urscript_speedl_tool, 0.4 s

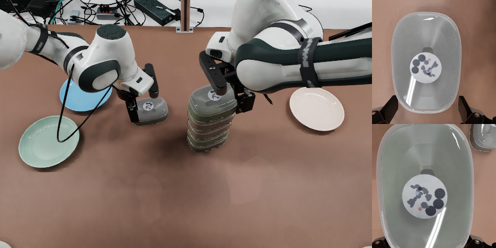R 143 608 441, 0 100 0, -36 0 93, 88. L -178 767 505, 1 100 -1, 24 -1 -97, 88. Camera 802, 1 86 51, 100 -1 0

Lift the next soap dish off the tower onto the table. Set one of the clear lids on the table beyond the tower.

speedl(in_tool([-0.001, -0.005, 0.002, 0.00, 0.00, 0.00]), a=5) # right
rq_move(1) # right
speedl(in_tool([0.000, 0.000, 0.001, 0.00, 0.00, 0.00]), a=5) # left
rq_move(0) # left
